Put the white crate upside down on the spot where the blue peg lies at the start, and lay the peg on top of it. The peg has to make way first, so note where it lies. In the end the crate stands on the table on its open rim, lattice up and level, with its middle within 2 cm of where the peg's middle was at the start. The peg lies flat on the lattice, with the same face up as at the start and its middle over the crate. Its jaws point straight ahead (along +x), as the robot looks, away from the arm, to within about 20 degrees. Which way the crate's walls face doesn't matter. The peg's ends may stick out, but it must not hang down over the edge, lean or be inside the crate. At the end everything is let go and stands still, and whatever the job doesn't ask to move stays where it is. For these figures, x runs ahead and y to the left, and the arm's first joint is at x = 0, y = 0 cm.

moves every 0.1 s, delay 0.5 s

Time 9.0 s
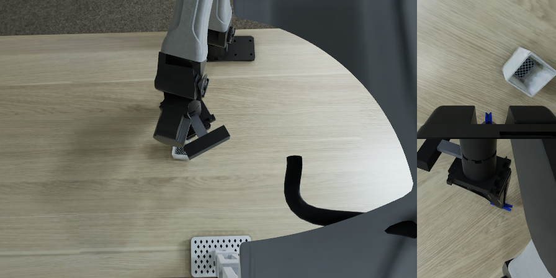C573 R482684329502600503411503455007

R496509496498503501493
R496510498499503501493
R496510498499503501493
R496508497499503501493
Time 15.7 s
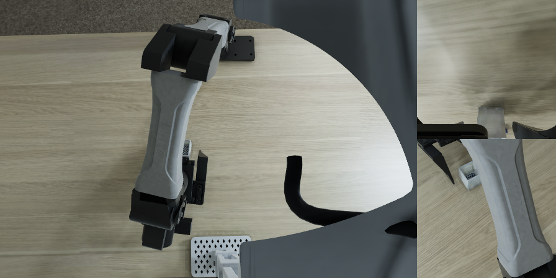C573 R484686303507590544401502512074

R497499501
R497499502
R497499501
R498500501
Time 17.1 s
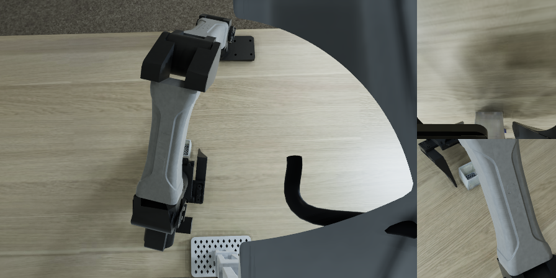C573 R484687304506588548401501511067

R500500500500500500466
R500489500494500501490
R501479499488500501490
R502472500480498502490
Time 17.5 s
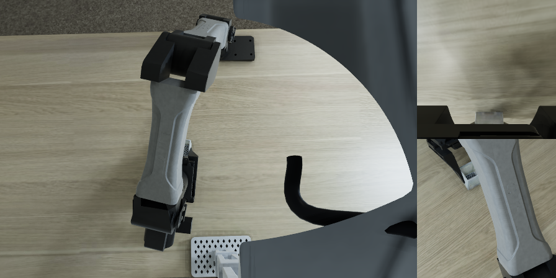C573 R484687304506588548401501511035

R504467499473495502490
R506475498470490502490
R508488498470486501490
R510499498472484499490
R509502497472483498490
R509501494471483497490
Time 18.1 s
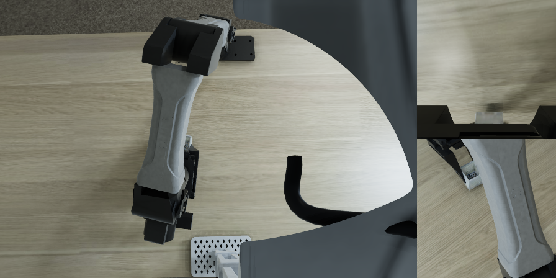C573 R484683306504591541401500510035

R509498492469482496490
R510497491469482495490
R511497492470481495490
R512497493471481494490
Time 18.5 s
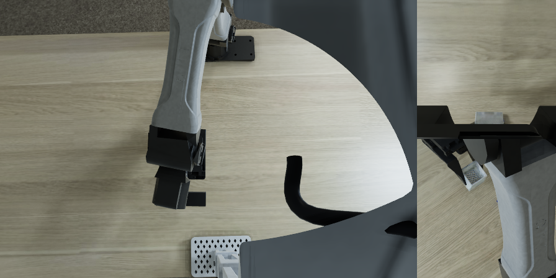C573 R487678311500598518400500499035

R512497494471481493490
R512496495472481492490
R512496496472481491490
R512495496472481490490
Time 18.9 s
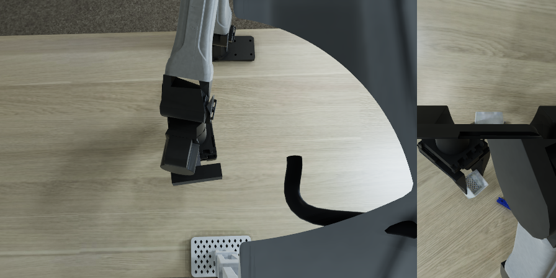C573 R490678313502600494401501484035

R513495497473481489490
R515494498473480488490
R516494499473480488490
R517494500474479487490
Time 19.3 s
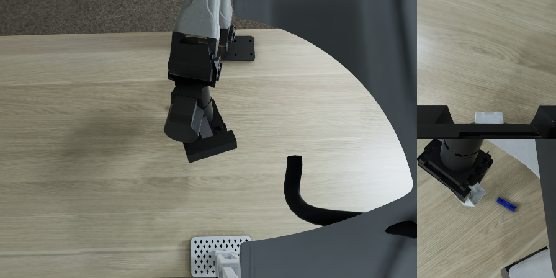C573 R494679315512595471405502468035

R518493501474479486490
R517500500474480486490
R517505500475483486490
R516506500478486489490
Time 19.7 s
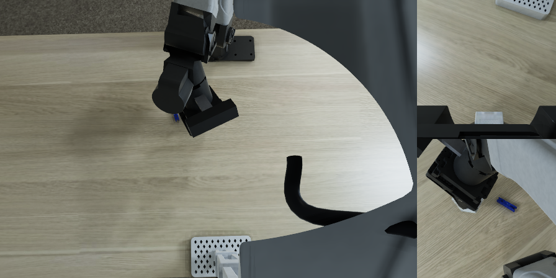C573 R497679318527585454411504454035

R512505496481489492490
R507502493483492496490
R503503492486495497490
R501504494488497498490
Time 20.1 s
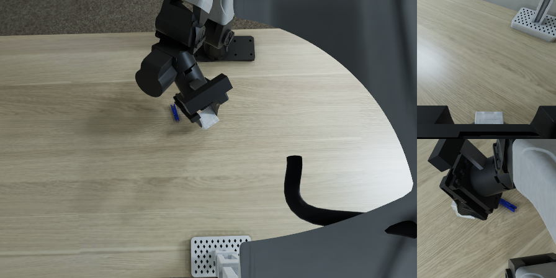C573 R499679319543571444418505443035

R501505495489498498490
R501505495489499498490
R500504495490499499490
R500501495491499500490
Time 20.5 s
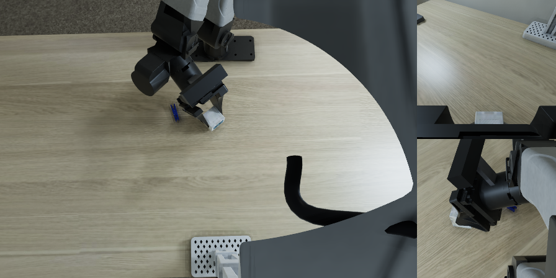C573 R503683320557557440424507435035

R499500497493499501490
R499499498495500501490
R500499499496500500490
R500499499496500500490
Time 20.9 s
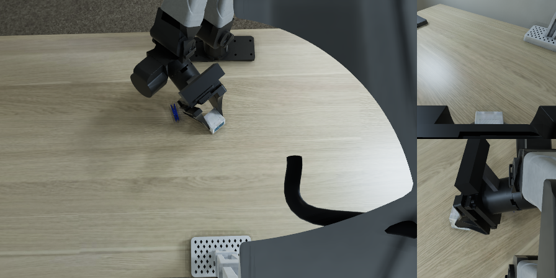C573 R503685320559552438425506434035

R500499499496500500490
R500499499497500500529
R500499499497500500529
R500499499498500501528
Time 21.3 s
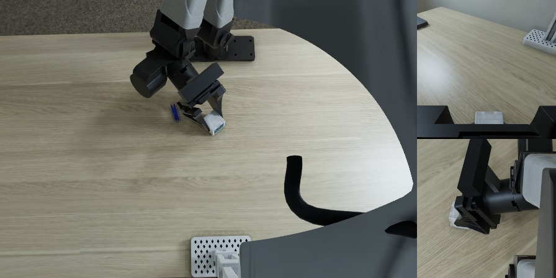C573 R503685319560550437426504433035

R500499500499500501508
hold
hold
hold
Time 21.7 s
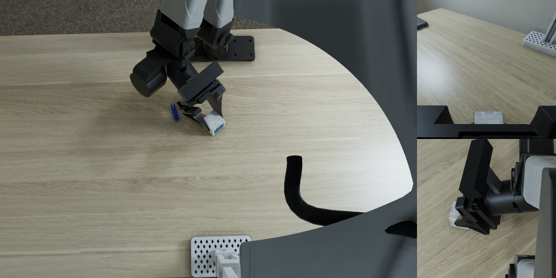C573 R503686319560548436426503433045

hold
R500498500505500504511
R500496501509500507511
R498494501515500512506
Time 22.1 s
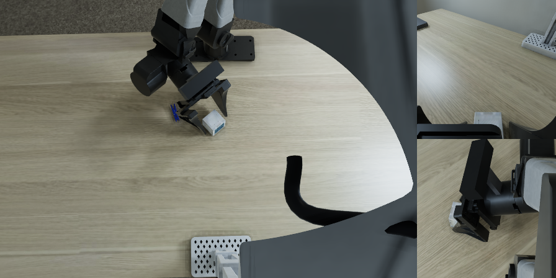C573 R503685319559547435426501433063

R495493501520502515500
R493495502523504517500
R492497505525506518500
R491501509526508519500
R490503509526508519500
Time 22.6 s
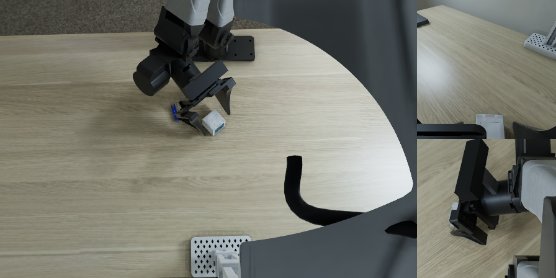C573 R504685319559549436427500432075

R489505510526508520500
R488506510526508520500
R488505509525508521500
R488504508524508522500
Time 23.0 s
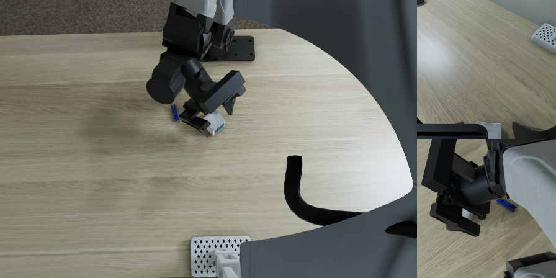C573 R505681317551569449430498428074

R489502507523507522500
R489501507522507522500
R489500507522506522500
R489499508522506522500
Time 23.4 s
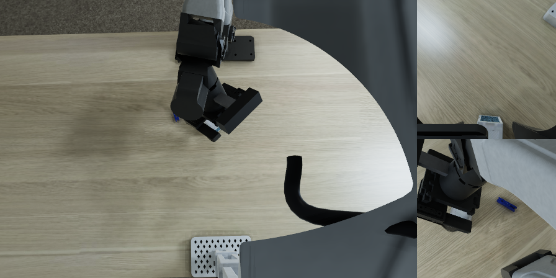C573 R505682318536587466430501428074

R490499508522505522500
R491499508521504523500
R491500508521504523500
R491501508521503523500
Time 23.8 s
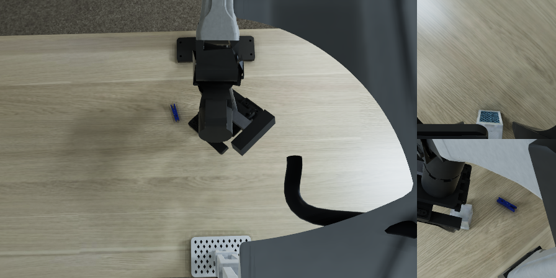C573 R504683318518597485429503430074

R491502507519503521500
R492503506518503520500
R493502505514502517500
R494502504513502516500
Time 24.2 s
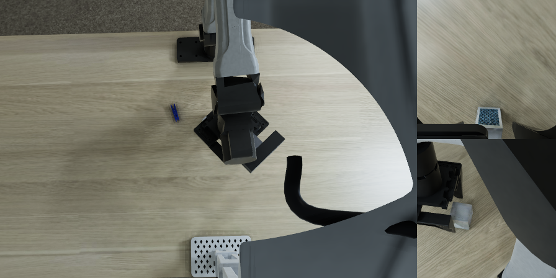C573 R504684319500600506428504431074

R494501503512501515500
R495500502509501512500
R496498501505500509500
R497496501503500506500
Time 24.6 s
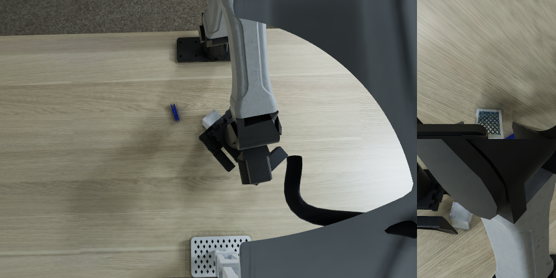C573 R503686319483595524427504432074

R498496500502500505500
R498497499501500504500
R498498499501500504500
R499499499501500503500
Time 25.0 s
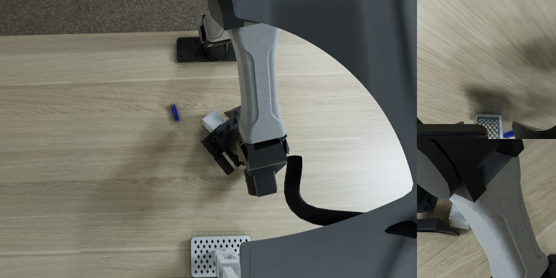C573 R502688320474590535426504433074

hold
hold
hold
hold
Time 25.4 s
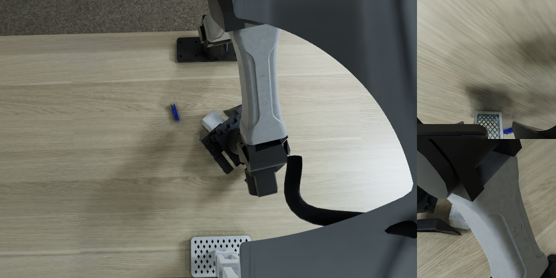C573 R501687320471589536425503434074

hold
hold
R500501500500500500460
R500501500500500500460
